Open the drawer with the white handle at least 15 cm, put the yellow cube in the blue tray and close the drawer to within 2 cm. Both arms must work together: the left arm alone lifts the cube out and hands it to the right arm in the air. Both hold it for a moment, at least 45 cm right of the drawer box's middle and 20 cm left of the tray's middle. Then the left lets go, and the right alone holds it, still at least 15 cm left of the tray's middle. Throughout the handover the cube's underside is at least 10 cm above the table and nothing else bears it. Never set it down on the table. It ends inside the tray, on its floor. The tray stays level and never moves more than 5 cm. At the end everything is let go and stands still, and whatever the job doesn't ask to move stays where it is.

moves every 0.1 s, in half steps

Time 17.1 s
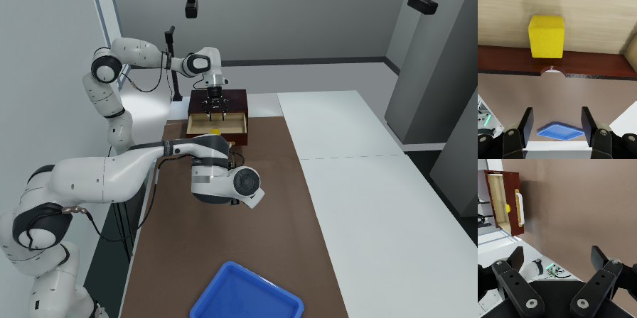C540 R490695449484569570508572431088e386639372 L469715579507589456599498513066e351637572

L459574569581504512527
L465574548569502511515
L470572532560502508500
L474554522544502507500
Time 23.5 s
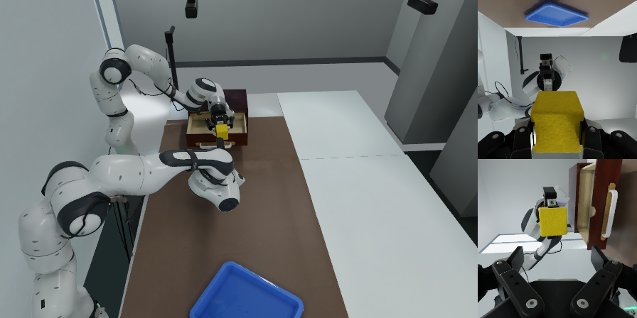C540 R477697508484504599498600496088e396645384 L480697526517508402599498517044e362639573

R517496543512500495500 L492490447474502500490
R516496531508500495500 L486492471484502501490
R516496523506500494500 L483492485492502501490
R515496519504500496500 L481494491496504502490
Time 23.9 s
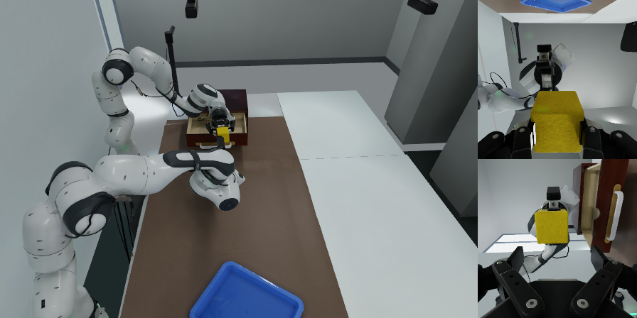C540 R477697510485501599498600498088e398646385 L481696522517501402598498517044e365639573

R515496517 L481494491
R513496517 L481494491
R513498517 L480496493
R513498517 L482498493
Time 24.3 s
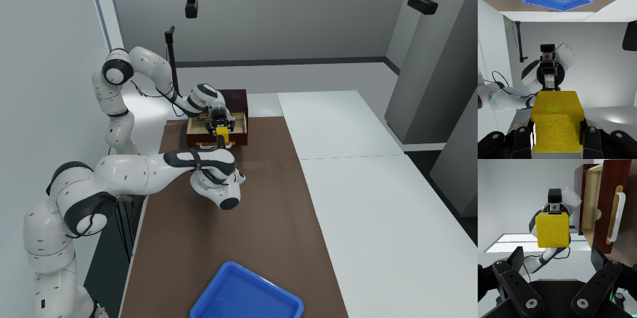C540 R478696511484500599499600499088e399646385 L480696521516500401599499516044e365639573

R511502513 L486498495
R507502509 L490498497
R504502502 L492496497
L494496500
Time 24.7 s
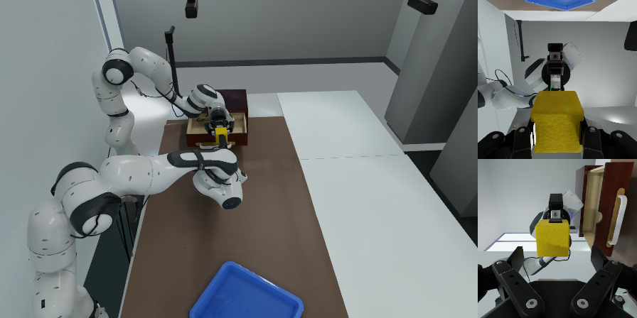C540 R479697513484499599499600500088e401647386 L479696521515499401599499515044e365639573

L494496500
R496498498 L496498500
R496498498
R496498498
